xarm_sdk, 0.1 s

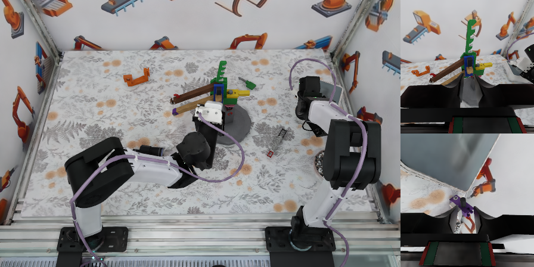R 345 -456 82, 29 -67 -68, 24 -64 73, 42. L 336 -52 218, 97 -20 15, -20 -98 4, 27. Camera -177 -3 948, 50 -1 -87, 0 -100 1
right.set_servo_cartesian([345.2, -456.2, 81.8, 133.1, -1.3, 21.9])
right.set_gripper_position(386)
left.set_servo_cartesian([336.1, -51.8, 217.8, 14.6, -81.3, 153.7])
left.set_gripper_position(246)

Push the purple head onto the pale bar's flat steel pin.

right.set_servo_cartesian([346.7, -462.0, 62.7, 135.2, 0.6, 22.9])
right.set_gripper_position(382)
left.set_servo_cartesian([336.3, -51.9, 217.9, 14.5, -81.3, 153.9])
left.set_gripper_position(252)
